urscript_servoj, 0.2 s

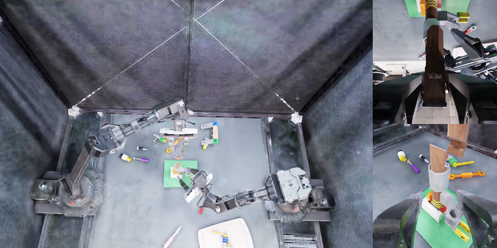R joints 11 19 35 -109 56 145, 81 6 118, 67 69 -29, 72 -69 0, 46. L joints 34 36 -34 -40 110 -64, 136 30 212, -70 -3 -71, 1 -100 2, 24. Camera -214 17 1256, 43 -1 -90, 2 -100 3
servoj([0.1855, 0.3247, 0.6054, -1.9089, 0.9798, 2.5269]) # right
rq_move(57) # right
servoj([0.6008, 0.6289, -0.5985, -0.7001, 1.9143, -1.1095]) # left
rq_move(153) # left

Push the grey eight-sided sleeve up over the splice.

servoj([0.1862, 0.3219, 0.6030, -1.9134, 0.9867, 2.5234]) # right
rq_move(54) # right
servoj([0.6015, 0.6373, -0.5822, -0.7044, 1.9206, -1.1141]) # left
rq_move(255) # left
